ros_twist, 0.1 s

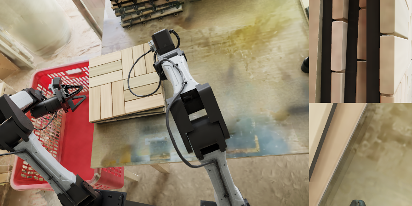R 492 7 75, 46 29 -84, 55 -84 1, 0. L 395 365 60, 57 -75 -32, 9 -34 94, 75. Camera -4 -213 857, 39 29 -88, 12 -96 -26

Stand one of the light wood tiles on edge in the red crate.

right_twist: {linear: {x: 0.000, y: 0.005, z: 0.006}, angular: {x: 0.00, y: 0.00, z: 0.00}}
right_gripper: {position: 0.000}
left_twist: {linear: {x: 0.000, y: 0.000, z: 0.000}, angular: {x: 0.00, y: 0.00, z: 0.00}}
left_gripper: {position: 0.074}
